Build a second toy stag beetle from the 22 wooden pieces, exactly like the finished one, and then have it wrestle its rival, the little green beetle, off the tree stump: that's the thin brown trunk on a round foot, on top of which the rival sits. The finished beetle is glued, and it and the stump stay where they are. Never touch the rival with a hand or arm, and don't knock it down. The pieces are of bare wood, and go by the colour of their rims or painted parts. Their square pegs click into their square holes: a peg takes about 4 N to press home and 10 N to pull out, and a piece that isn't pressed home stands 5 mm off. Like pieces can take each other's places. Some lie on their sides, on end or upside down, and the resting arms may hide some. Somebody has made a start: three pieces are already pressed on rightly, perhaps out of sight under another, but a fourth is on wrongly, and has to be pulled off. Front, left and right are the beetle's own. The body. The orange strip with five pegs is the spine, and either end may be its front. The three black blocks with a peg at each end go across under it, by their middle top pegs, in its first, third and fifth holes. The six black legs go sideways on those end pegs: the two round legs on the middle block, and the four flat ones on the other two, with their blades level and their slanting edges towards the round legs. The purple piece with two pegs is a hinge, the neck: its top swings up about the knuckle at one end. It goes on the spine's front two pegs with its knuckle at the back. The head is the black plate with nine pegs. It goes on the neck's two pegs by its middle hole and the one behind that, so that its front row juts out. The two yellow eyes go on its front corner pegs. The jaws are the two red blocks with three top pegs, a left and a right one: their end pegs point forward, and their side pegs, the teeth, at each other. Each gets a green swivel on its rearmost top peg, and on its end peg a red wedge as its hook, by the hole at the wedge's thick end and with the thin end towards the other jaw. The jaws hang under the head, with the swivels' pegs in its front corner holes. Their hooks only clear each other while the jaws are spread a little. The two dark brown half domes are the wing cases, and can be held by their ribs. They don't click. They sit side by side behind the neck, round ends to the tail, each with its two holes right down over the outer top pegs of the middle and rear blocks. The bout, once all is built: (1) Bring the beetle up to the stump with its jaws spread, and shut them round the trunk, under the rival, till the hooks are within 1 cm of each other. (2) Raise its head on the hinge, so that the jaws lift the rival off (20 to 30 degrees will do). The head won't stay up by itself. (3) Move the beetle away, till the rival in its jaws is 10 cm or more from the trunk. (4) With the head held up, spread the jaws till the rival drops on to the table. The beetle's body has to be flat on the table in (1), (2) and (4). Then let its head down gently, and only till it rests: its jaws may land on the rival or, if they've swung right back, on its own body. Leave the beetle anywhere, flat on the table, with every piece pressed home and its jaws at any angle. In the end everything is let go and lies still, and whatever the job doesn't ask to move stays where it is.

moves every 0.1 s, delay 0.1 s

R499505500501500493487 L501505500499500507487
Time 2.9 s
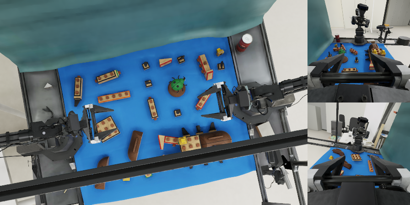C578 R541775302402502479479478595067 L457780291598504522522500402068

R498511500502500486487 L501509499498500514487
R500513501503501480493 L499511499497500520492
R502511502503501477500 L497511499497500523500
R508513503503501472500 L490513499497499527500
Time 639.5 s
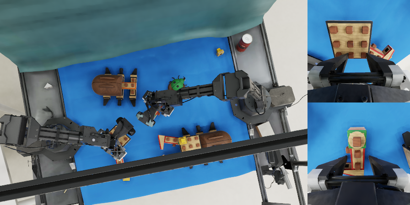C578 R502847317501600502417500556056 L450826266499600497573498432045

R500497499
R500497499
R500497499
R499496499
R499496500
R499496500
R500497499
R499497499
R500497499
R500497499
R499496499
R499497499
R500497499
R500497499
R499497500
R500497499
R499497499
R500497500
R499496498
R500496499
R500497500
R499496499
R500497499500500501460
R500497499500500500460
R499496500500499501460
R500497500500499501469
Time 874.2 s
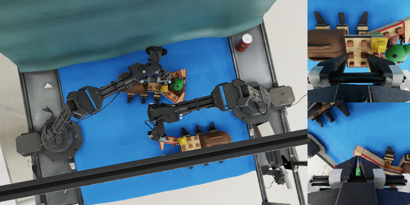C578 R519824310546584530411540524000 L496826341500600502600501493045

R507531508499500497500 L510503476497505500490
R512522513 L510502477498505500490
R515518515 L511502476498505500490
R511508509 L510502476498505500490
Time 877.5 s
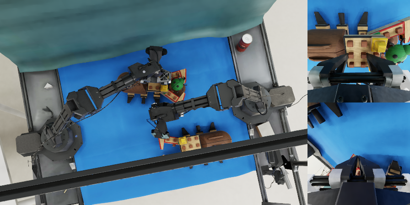C578 R523838315550581530413545521000 L496826341500600502600501493045

R507496504500494500500 L510503476498505501490
R506495504500495500500 L510502476498505500490
R507495504499495500500 L511502476498505500490
R507496504500495500500 L510502477498505500490
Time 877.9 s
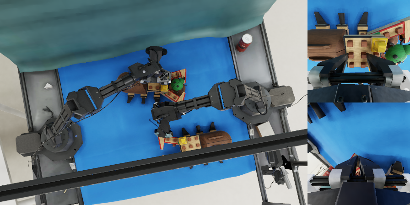C578 R525838317548581533412546516000 L496826341500600502600501493045

R506496504500495500500 L511502475497505500490
R506496504500494500500 L510502476497505500490
R507497506500495499500 L510504476497505501490
R506497505500495500500 L511502476498505500490
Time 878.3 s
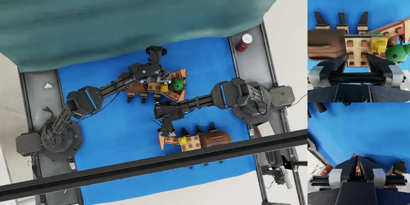C578 R527838319546581535412546511000 L496826341500600502600501493045

R505496506500495500500 L511502476498505500490
R505496506500495500500 L511502476498505500490
R506497507500495500500 L510502476497505500490
R506498507500495500500 L510502476498505501490
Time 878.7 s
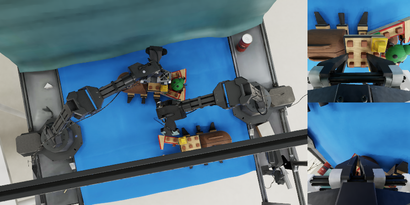C578 R528838321545581537411546506000 L496826341500600502600501493045

R506497508500494500500 L511502475497505500490
R505497507501495499500 L511503475497505500490
R504498505 L511502476498505500490
R503498503 L510503476498505501490
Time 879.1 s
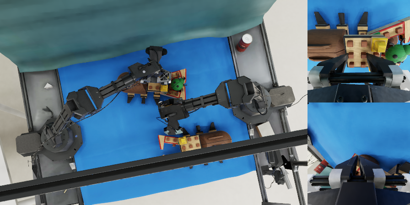C578 R530838322542581540411546502000 L496826341500600502600500493045

R502497502 L511502475497505500490
R502497502 L510503476498505500490
R502498502 L510502476498505501490
R502498501 L511502476498505500490
R502497501 L510503475497505500490
R502497501 L510502475497505500490
R502498502 L511501476498505500490
R502498502 L511502476498505500490
R501497501 L510502476498505500490
R502497501 L510502476497505500490
R502497501 L510503476497505500490
R502498502 L510503477498505500490
R502498501 L511502476498505500490
R501498501 L510503476497505500490
R502497501 L510503477498505500490
R502498502 L511503475498505501490
R501498501 L511502476498505500490
R501498502 L510503476497505500490
R502498502 L510503476498505501490
R502498501 L510502476498505500490
R502497501 L511502475498505500490
R502498501 L511502476498505500490
R502498502 L511501477498505500490
R501498500 L511503476498505500490
R502499501 L510503476497505501490
R498492493 L511503475497505500490
R493487486 L510502476498505500490
R491475480 L511503475498505500490
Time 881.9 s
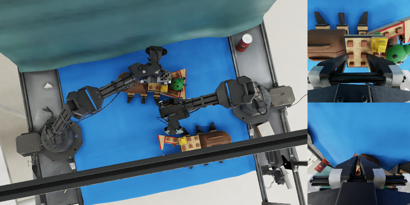C578 R530836322543581540411546502000 L496826341500600502600500493045

R490467473 L510502476498505500490
R502450480 L511502476497505500490
R512436488 L511502476498505500490
R521429501500510510500 L510503477498505500490
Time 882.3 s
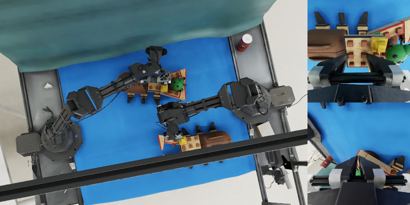C578 R530824316544580541412547501000 L496826341500600502600500493045

R526432509500519515500 L511502476498505500490
R525446517500530521500 L511502476497505500490
R523461521500536522500 L511503475497505500490
R518475521500539523500 L510502477498505500490
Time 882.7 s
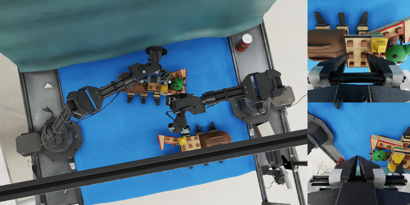C578 R538802319535588531407528524000 L496826341500600502600500493045

R515482518499539523500 L510502476498505500490
R512486516498540522500 L510503476498505501490
R510488515497540522500 L511502476498505500490
R508490514496541521500 L510503476497505500490
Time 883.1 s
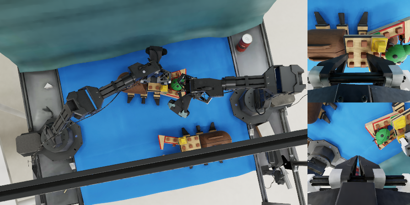C578 R543795325519597516426503567000 L496826341500600502600500493045

R507491513495541520500 L511503476498505500490
R505493513494541518500 L510504476497505501490
R505494513493542517500 L510502476498505500490
R503497513492543515500 L510502476498505500490
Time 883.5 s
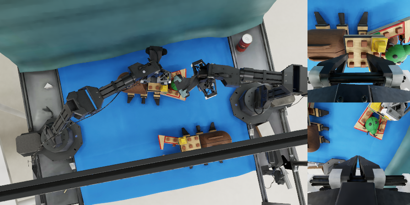C578 R546791330499600506469494595000 L496826341500600502600500493045

R502498513491543514500 L510502476498505500490
R501500512489543512500 L511501477498505500490
R499501512488543511500 L511503476498505500490
R497503513486544508500 L510502476497505500490
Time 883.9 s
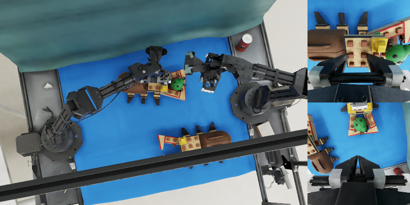C578 R548789334482598500522504597000 L496826341500600502600500493045

R496505513485543507500 L510503476498505501490
R495506515484543505500 L511503476498505500490
R494506515483543505500 L511502475497505500490
R493509517482543503500 L511503476498505500490
